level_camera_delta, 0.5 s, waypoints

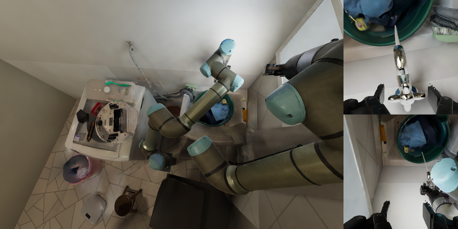R 329 436 308, 10 85 52, -98 0 19, 50. L 222 786 616, 5 95 31, -93 -6 36, 66. Camera 1375, -14 93 34, 99 15 0

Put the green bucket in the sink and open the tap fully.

R500500500500500500501 L500500500503567521481
